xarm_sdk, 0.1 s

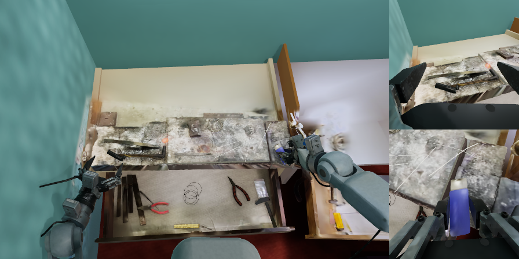R 511 -291 35, 50 31 -81, 43 -90 -8, 29. L 423 339 164, 94 -24 -26, -25 -97 -1, 101. Camera 29 27 1190, 45 2 -89, 1 -100 -1
right.set_servo_cartesian([510.9, -290.7, 35.3, -174.7, -35.5, 22.6])
right.set_gripper_position(243)
left.set_servo_cartesian([423.2, 339.4, 163.9, -178.7, -75.1, -15.9])
left.set_gripper_position(850)

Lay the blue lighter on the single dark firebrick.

right.set_servo_cartesian([526.5, -300.0, 23.0, -175.1, -35.3, 21.8])
right.set_gripper_position(0)
